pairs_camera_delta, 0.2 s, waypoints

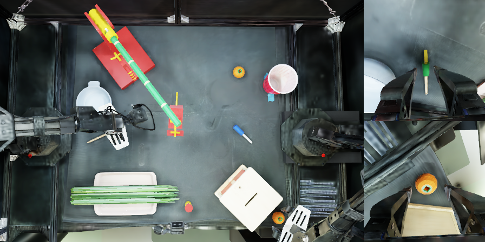R 342 344 958, -3 8 100, -50 86 -9, 58. L -241 31 975, -14 12 98, 41 91 -5, 30. Camera 1005, 2 -6 -100

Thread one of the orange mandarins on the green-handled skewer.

R: position x=+1 y=-1 z=+10 rotation rx=+0.4 ry=+0.1 rz=-0.3 | L: position x=-2 y=+3 z=+6 rotation rx=-0.1 ry=-0.4 rz=+0.3 grip=-2
